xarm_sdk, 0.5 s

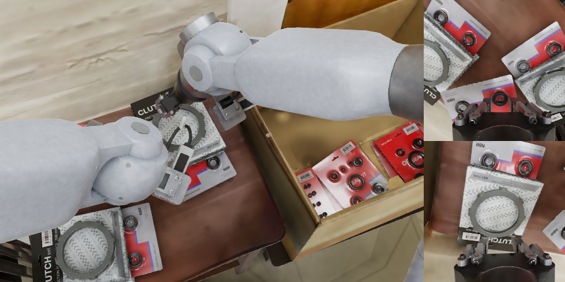R 513 18 103, 23 31 -92, -56 82 13, 42. L 362 119 116, 21 22 -95, -89 44 -9, 28. Camera 119 -29 875, 38 -4 -93, -9 -100 0
right.set_servo_cartesian([513.3, 17.8, 102.6, 171.7, 21.2, -148.4])
right.set_gripper_position(396)
left.set_servo_cartesian([362.3, 119.1, 116.0, -174.4, 16.7, -114.5])
left.set_gripper_position(268)

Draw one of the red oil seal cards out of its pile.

right.set_servo_cartesian([515.8, 20.2, 106.1, 171.6, 21.7, -148.6])
left.set_servo_cartesian([401.4, 171.9, 42.9, -180.0, 12.4, -104.1])
left.set_gripper_position(0)
